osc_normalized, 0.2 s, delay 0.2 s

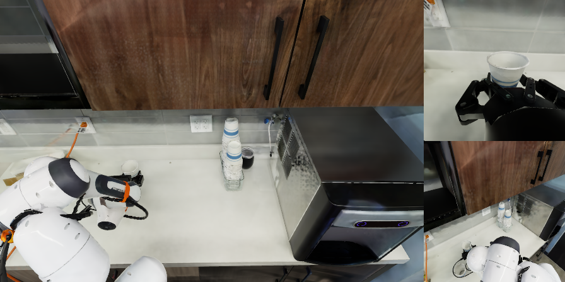R 636 182 107, 97 -2 -24, -1 -100 3, 76. Camera -125 -215 1043, 72 -2 -69, -3 -100 -1

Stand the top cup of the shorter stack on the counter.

[0.002, 0.001, -0.033, 0.001, 0.001, -0.006, -0.70]
